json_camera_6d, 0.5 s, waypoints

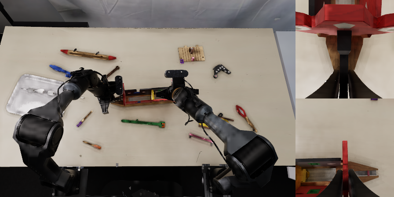R 108 -35 890, -4 -17 98, 100 -8 3, 6. L -154 3 930, 24 32 92, 10 93 -35, 9. Camera 933, 2 -34 -94
{"right": {"position": [0.108, -0.035, 0.890], "rotation": [-0.069, -0.982, -0.176, 0.997, -0.075, 0.030], "gripper": 0.006}, "left": {"position": [-0.154, 0.003, 0.930], "rotation": [0.965, -0.173, -0.196, 0.097, 0.933, -0.347], "gripper": 0.009}}

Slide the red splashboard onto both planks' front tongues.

{"right": {"position": [0.103, -0.035, 0.892], "rotation": [-0.080, -0.980, -0.185, 0.995, -0.089, 0.041], "gripper": 0.034}, "left": {"position": [-0.154, 0.003, 0.930], "rotation": [0.965, -0.173, -0.196, 0.097, 0.933, -0.347], "gripper": 0.000}}
